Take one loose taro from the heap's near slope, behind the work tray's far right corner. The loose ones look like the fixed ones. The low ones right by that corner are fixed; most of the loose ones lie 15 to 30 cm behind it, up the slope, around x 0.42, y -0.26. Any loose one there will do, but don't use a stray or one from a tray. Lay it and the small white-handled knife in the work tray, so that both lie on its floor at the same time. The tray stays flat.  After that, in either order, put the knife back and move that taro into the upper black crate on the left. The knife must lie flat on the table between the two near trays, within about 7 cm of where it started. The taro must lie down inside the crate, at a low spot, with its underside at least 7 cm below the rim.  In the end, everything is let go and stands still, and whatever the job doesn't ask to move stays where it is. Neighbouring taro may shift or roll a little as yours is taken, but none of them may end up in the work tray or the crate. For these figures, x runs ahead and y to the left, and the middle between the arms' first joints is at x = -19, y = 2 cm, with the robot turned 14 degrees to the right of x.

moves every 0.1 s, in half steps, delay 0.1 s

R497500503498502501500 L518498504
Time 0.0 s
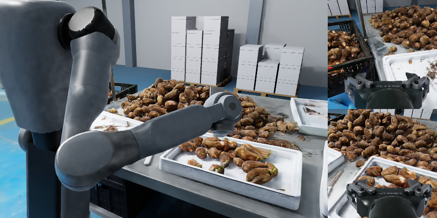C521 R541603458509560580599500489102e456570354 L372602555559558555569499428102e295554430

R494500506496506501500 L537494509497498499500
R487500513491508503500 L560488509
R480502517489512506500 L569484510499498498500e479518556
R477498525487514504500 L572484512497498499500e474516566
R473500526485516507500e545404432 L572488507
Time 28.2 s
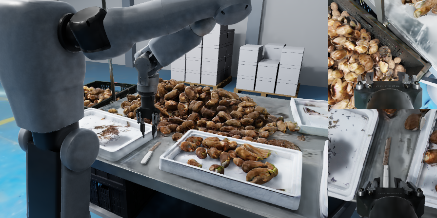C521 R484615469500600500596500471036e538492413 L377618628524597508533500406063e332490555

done
